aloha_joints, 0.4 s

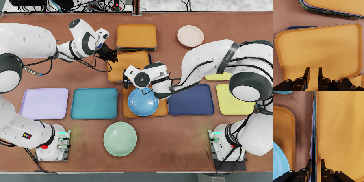R joints 43 29 17 -117 -61 148 12, 363 6 62, 44 6 -90, 89 12 44, 22. L joints -23 15 -12 -128 -39 151 -2, 467 157 123, 0 -43 -90, 2 -90 43, 21. Camera -102 10 1043, 36 1 -93, 0 -100 -1
[-0.393, 0.255, -0.212, -2.242, -0.674, 2.630, -0.029, 0.24, 0.752, 0.507, 0.292, -2.040, -1.069, 2.584, 0.206, 0.24]

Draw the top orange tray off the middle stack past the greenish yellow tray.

[-0.393, 0.255, -0.212, -2.242, -0.674, 2.630, -0.029, 0.24, 0.751, 0.504, 0.293, -2.044, -1.064, 2.580, 0.204, 0.25]
